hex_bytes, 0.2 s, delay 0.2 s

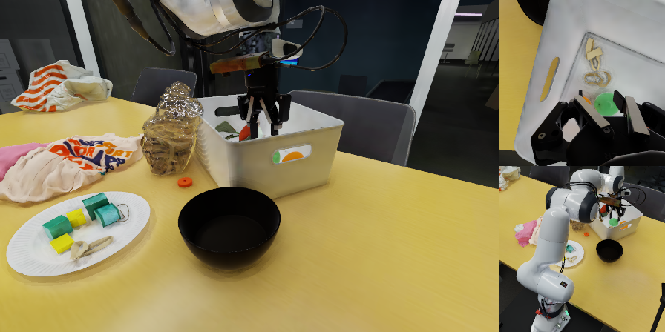R 37 213 555, 7 98 -18, -73 17 66, 60. Camera 332, 0 47 88, 100 -1 0

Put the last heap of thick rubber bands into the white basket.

9A883D69776F7535D5367
